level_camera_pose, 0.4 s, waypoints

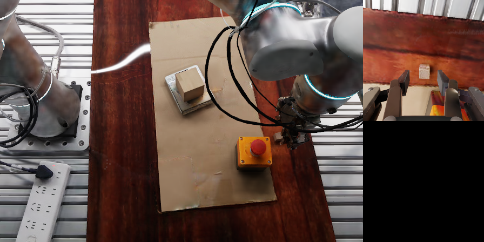R 260 803 286, 0 100 0, 18 0 -98, 45. Camera 843, 0 93 37, 100 0 0
R565701321500600500518500402045

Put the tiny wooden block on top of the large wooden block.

R565705321500600500518500402046
